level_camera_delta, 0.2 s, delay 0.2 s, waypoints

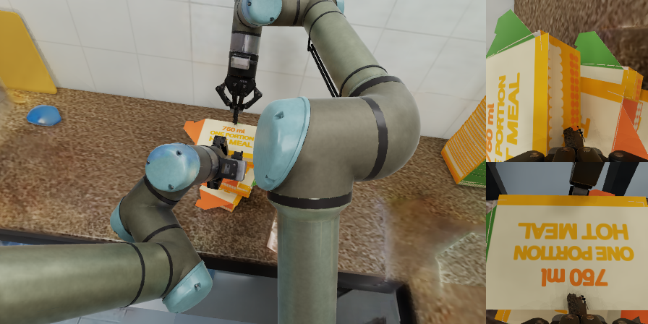R 26 538 636, -6 88 -47, -99 0 13, 0. L 6 576 508, 29 69 66, -9 71 -70, 0. Camera 772, 7 75 66, 100 -9 0

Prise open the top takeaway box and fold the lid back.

R500502500500500500501 L500500500500500500499
